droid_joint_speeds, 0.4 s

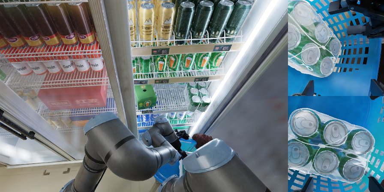R joints 31 -85 153 -159 -79 200, 304 -367 -124, 17 8 -98, 97 17 18, 86. L joints 41 -54 112 -143 -141 13, 296 -246 -87, -63 -47 -62, -56 -28 78, 87. Camera 73 2 890, 60 0 -80, -1 -100 0

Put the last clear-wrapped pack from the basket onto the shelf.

[0.03, 0.08, 0.02, -0.20, 0.00, -0.10, 0.00, 0.03, -0.08, 0.07, -0.05, 0.08, -0.09, 0.00]
